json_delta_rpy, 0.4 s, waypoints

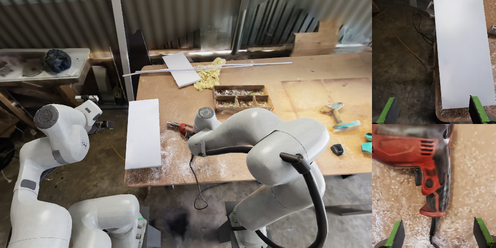R 396 -82 102, 12 7 -99, -23 -97 -10, 88. L 350 362 387, 47 -1 -88, -1 -100 0, 88. Camera -133 -13 1112, 55 -1 -84, -5 -100 -3

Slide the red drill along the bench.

{"right": {"position": {"x": 6.2, "y": 9.3, "z": -54.9}, "rotation": {"roll": 0.3, "pitch": 0.0, "yaw": -1.6}}}
